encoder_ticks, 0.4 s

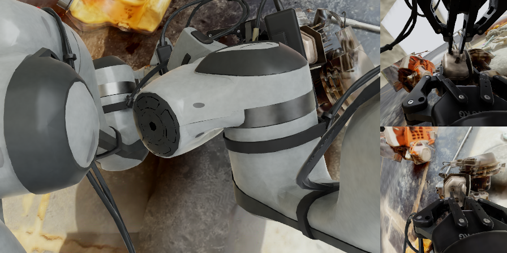R joints 42 19 8 -115 -60 129 -4, 502 98 185, 60 -27 -76, -80 -20 -56, 20. L joints -4 36 13 -128 -99 84 17, 524 117 138, 23 -97 1, -81 -20 -55, 64. Camera 153 19 855, 31 29 -90, 8 -96 -28
2531,2270,2135,738,1368,3520,2002,20,2006,2455,2193,592,920,3006,2237,64

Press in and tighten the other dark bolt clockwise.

2500,2285,2174,756,1358,3507,1456,20,2005,2455,2194,591,922,3008,2238,24
